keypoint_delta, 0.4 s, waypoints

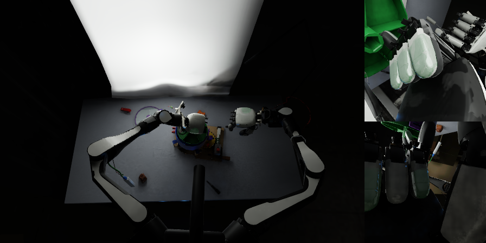R 264 1061 441, -34 74 -58, 93 20 -30, 35, tips 43 100 66, 49 43 74, 19 76 -1, 32 72 -13, 47 73 -29. L 49 1063 453, 1 100 0, 100 -1 -1, 27, tips 14 -97 66, 19 -46 73, 9 -76 -4, 27 -74 -14, 44 -77 -30. Camera 1209, 0 91 42, 100 0 0

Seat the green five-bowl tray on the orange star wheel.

R500500500495500501504501498i500501500 L501509499484499500517499499l500500500
